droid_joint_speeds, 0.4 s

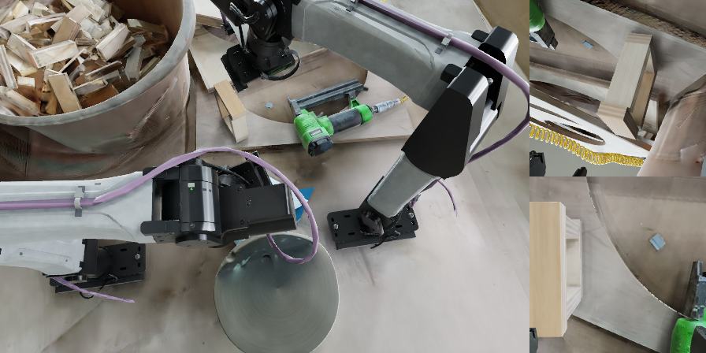R joints 41 95 91 -66 9 18, 300 -85 225, 36 10 -93, 35 -94 3, 68. L joints -92 94 80 -65 -42 78, 101 -25 213, 67 -16 -73, -12 94 -32, 69. Camera -99 -48 697, 35 -5 -94, -15 -99 0

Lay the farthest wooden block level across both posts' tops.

[0.00, -0.02, -0.01, 0.02, 0.00, 0.02, 0.23, 0.00, 0.00, 0.00, 0.00, 0.00, 0.00, 0.23]
